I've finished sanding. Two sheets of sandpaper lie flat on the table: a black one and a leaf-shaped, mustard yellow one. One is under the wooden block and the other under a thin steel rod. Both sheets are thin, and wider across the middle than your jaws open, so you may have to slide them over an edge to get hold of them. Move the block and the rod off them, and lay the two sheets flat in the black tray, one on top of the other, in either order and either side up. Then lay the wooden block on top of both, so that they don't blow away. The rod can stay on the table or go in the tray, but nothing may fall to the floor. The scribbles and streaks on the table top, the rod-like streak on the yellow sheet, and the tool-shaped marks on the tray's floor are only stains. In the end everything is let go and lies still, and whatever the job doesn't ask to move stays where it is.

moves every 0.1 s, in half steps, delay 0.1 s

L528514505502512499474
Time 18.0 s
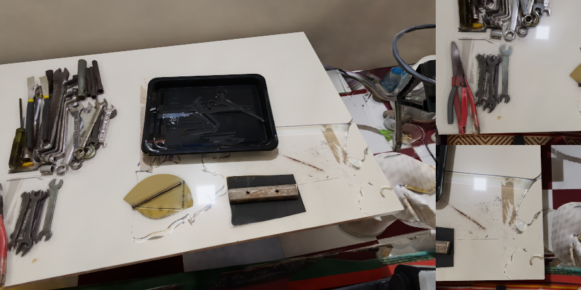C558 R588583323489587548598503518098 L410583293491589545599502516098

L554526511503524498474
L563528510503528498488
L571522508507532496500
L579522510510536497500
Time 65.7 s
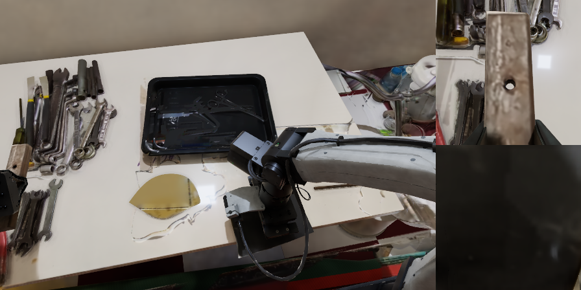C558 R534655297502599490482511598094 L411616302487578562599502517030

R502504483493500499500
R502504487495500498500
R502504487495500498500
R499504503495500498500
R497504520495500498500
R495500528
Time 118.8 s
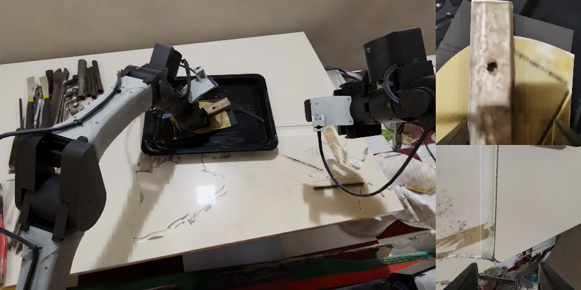C558 R568616342490584553487446583040 L495646361552580529552497415055

L438372487515500494500
L434386477511500496500
L432396460
L421384450
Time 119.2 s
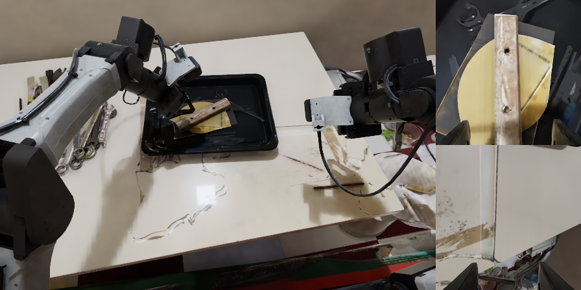C558 R568616342490584553487446583040 L485629358552579532553499415055

L440392474511502496500
L466418492515504494500
L489452497510504494500
L495468496507504496500
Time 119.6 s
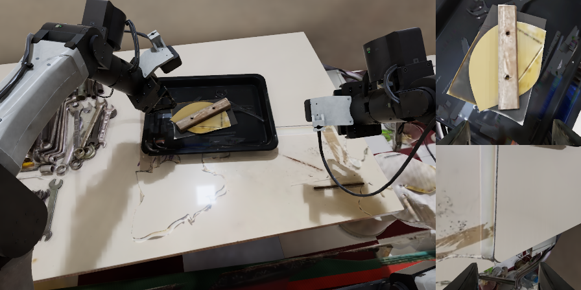C558 R568616342490584553487446583040 L477618354552579533553500415055

L495468496505502497500
L494468497505502497500
L495468498505502497500
L494468501507500496500
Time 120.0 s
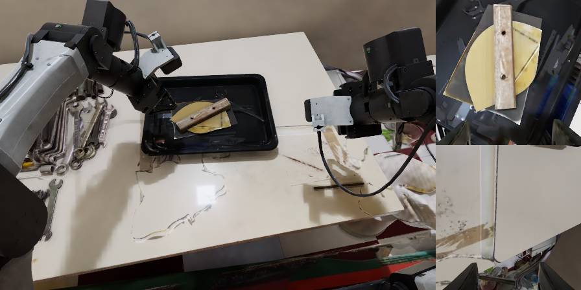C558 R568616342490584553487446583040 L477618353553579531552499415055

L494470506508500498500
L498478504506500499500
L500490504
hold
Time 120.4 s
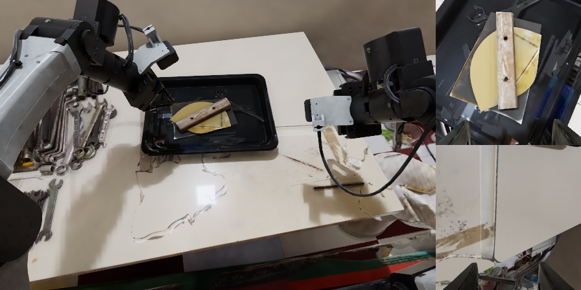C558 R568616342490584553487446583040 L476614353554577534552501415055

hold
hold
hold
hold
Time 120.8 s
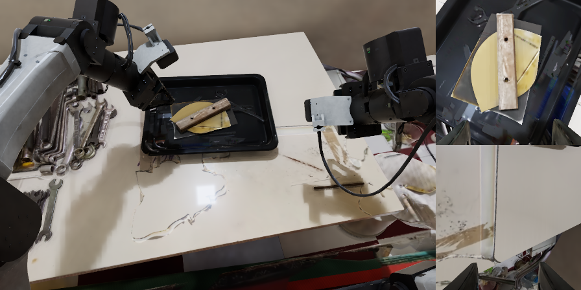C558 R568616342490584553487446583040 L476614353554577534552501415055

hold
hold
hold
hold
